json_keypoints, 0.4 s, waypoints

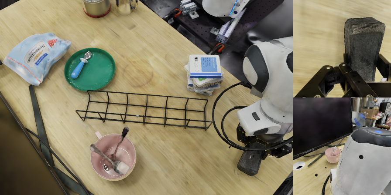R 417 480 63, 7 22 -97, -29 94 19, 48. Camera 774 402 757, -30 -34 -89, -75 66 0
{"arm": {"points": [408.0, 453.0, 179.7, 426.6, 447.8, 56.5, 406.7, 511.5, 69.6]}}

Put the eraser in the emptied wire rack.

{"arm": {"points": [409.4, 388.0, 247.2, 434.5, 405.5, 130.3, 433.9, 431.6, 137.3]}}
